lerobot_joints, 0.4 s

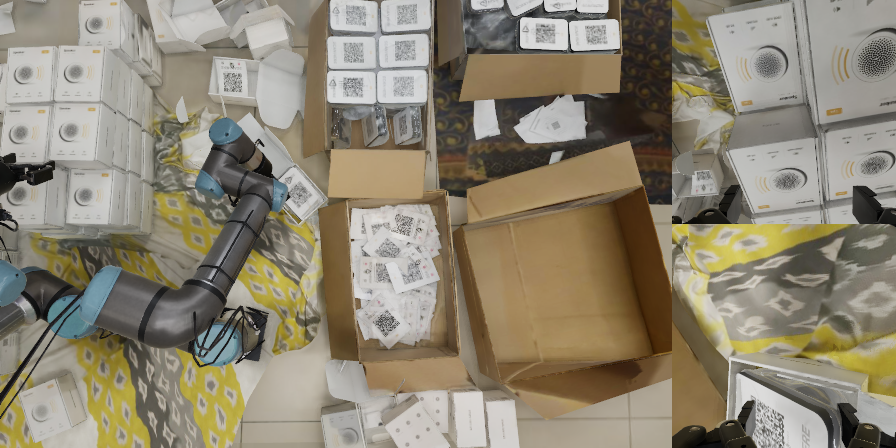R joints 80 -77 112 -112 -117 27, 454 -266 116, -27 -41 -87, 48 72 -49, 68. L joints 72 -126 111 -103 -81 -15, 375 263 441, 49 1 -87, 1 100 2, 88. Camera 250 -476 1529, 10 2 -100, 18 -98 0
{"right_j1.pos": 80.4, "right_j2.pos": -77.2, "right_j3.pos": 112.4, "right_j4.pos": -112.4, "right_j5.pos": -116.9, "right_j6.pos": 27.1, "right_grip.pos": 77, "left_j1.pos": 72.4, "left_j2.pos": -126.3, "left_j3.pos": 111.1, "left_j4.pos": -102.6, "left_j5.pos": -81.2, "left_j6.pos": -14.8, "left_grip.pos": 100}

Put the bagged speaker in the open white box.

{"right_j1.pos": 76.2, "right_j2.pos": -82.9, "right_j3.pos": 115.9, "right_j4.pos": -117.8, "right_j5.pos": -108.2, "right_j6.pos": 20.6, "right_grip.pos": 80, "left_j1.pos": 72.4, "left_j2.pos": -126.3, "left_j3.pos": 111.1, "left_j4.pos": -102.6, "left_j5.pos": -81.2, "left_j6.pos": -14.8, "left_grip.pos": 100}
